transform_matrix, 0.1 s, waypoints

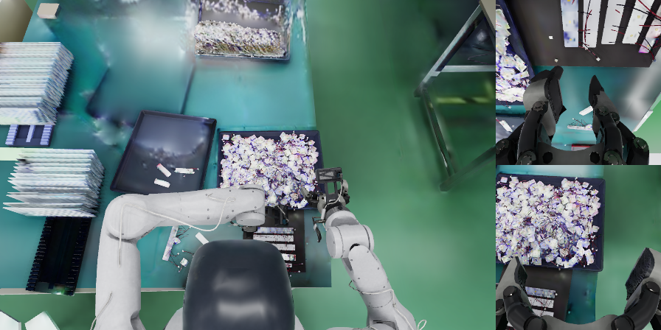R 461 -244 222, 82 12 -56, 14 -99 -2, 121. L 360 -26 79, 0 0 -100, -100 -2 0, 28. Camera 79 -21 1220, 41 1 -91, 2 -100 0
right matrix: 0.560 0.138 0.817 0.461 0.065 -0.990 0.124 -0.244 0.826 -0.016 -0.564 0.222; gripper: 0.121
left matrix: 0.022 -1.000 0.004 0.360 -1.000 -0.022 -0.003 -0.026 0.003 -0.004 -1.000 0.079; gripper: 0.028

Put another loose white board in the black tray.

left matrix: 0.003 -1.000 0.006 0.346 -1.000 -0.003 0.001 0.003 -0.001 -0.006 -1.000 0.078
